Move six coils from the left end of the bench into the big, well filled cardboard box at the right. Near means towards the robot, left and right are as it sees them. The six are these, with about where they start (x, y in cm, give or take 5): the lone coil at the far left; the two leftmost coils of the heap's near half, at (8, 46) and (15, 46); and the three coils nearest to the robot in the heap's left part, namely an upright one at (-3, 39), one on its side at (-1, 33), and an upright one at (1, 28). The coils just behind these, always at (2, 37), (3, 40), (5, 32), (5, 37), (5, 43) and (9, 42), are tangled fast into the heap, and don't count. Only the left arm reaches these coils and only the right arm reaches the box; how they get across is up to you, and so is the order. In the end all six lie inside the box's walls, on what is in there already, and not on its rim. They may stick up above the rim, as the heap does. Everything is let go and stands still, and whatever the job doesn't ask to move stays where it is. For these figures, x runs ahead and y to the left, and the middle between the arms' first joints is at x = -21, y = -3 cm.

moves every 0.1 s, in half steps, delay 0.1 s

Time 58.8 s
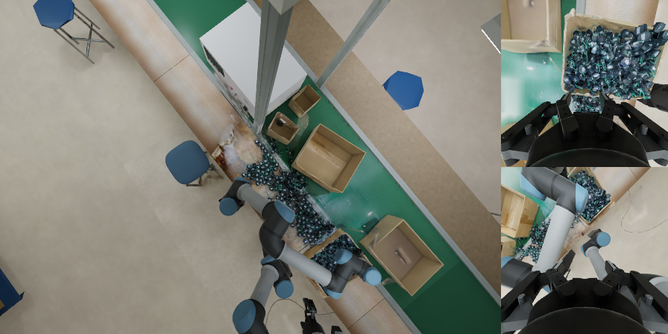C587 R556709113499600500489499401085 L649806134511599497428507431060

hold
L501500506
L498500529500496500500
L494502569501492502500
L486502614501488502500
L475506666500482504500
L458508711500476504500
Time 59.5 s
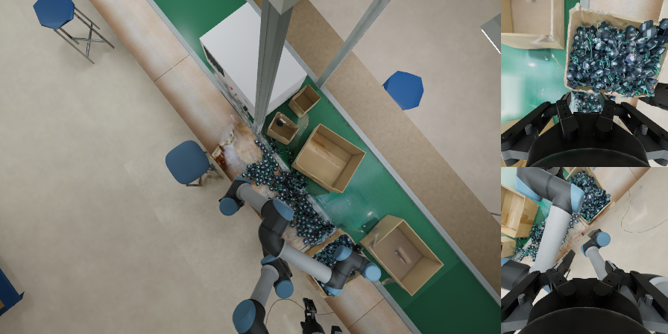C587 R556709113499600500489499401085 L648807143511599498430506429060

L435514752501472506500
L442512705500476504500
L420518728501474506500
L392524750499470507500
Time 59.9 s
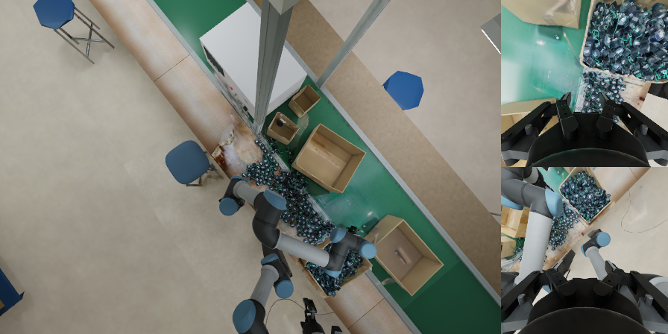C587 R556709113499600500489499401085 L642808170509600499438505422060

L407522701498476505500
L374530729499470507500
L337540749499466507500
L362534698498472505500
